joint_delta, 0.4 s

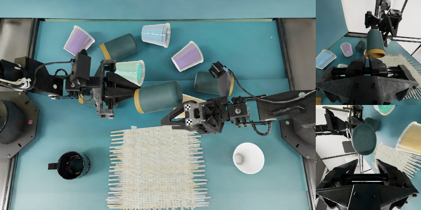R joints 4 -6 47 1 -14 87, -26 -30 155, -4 89 -45, 6 -45 -89, 64. L joints 18 8 60 19 -62 -13, 71 56 125, 2 -99 -13, -100 -3 9, 5. Camera -129 4 677, 28 0 -96, 0 -100 0

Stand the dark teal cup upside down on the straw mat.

R502492498508498487500 L568518474654471444496
